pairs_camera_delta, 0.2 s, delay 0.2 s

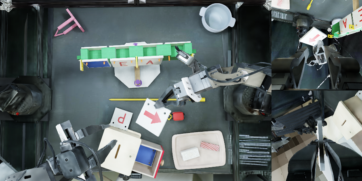R 65 40 547, -83 35 43, 49 11 86, 7. L -68 113 496, 78 -34 52, -42 -91 5, 32. Camera 862, -1 -4 -100

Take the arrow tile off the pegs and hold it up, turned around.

R: position x=-17 y=+17 z=-5 rotation rx=-27.9 ry=+7.3 rz=+9.9 grip=-7 | L: position x=+0 y=-2 z=-7 rotation rx=+0.0 ry=+1.1 rz=-0.2 grip=-1
